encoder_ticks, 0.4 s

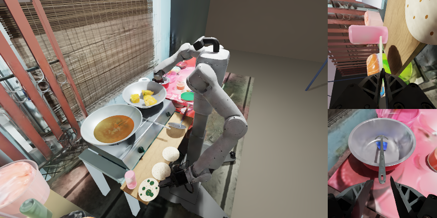R joints -9 -56 -32 -67 156 -28 -68, 520 -382 318, 22 -62 -76, -93 -37 4, 35. L joints 147 -73 -112 -73 43 -8 44, 65 578 257, 77 59 -24, -19 -15 -97, 4. Camera -119 907 1103, 33 -71 -62, -91 -42 0
1948,1405,1682,1287,3823,1727,1275,35,3723,1220,776,1219,2542,1956,2545,4

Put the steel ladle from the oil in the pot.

1955,1408,1679,1276,3821,1723,1269,34,3723,1220,776,1219,2542,1956,2545,0
